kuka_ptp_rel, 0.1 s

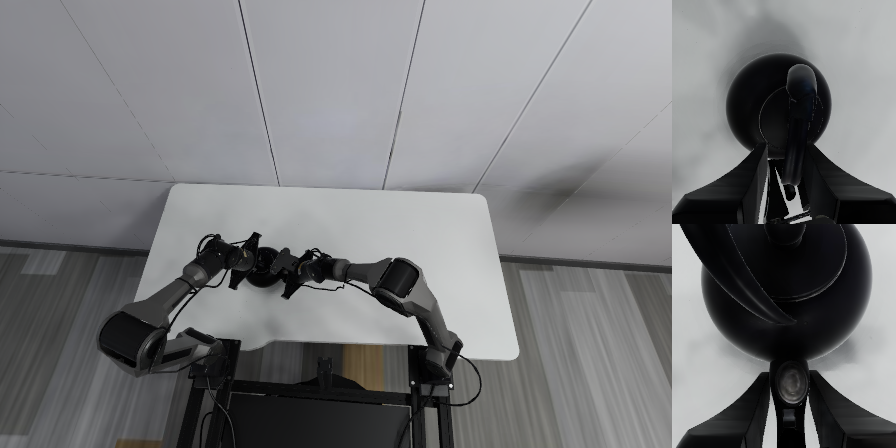R joints 59 121 -71 17 13 -25, 244 123 52, 21 50 -84, 92 -38 0, 29. L joints -21 73 -38 0 39 -89, 244 213 148, 32 -12 -94, 87 -36 34, 27. Camera -158 -24 1092, 50 0 -87, 3 -100 2

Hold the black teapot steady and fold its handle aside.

R: PTP_REL {A1 0.10, A2 -0.01, A3 0.07, A4 -0.16, A5 -0.09, A6 0.24}
R: GRIP(9.1)
L: PTP_REL {A1 -0.01, A2 -2.42, A3 4.42, A4 0.01, A5 -4.71, A6 -0.06}
L: GRIP(26.3)
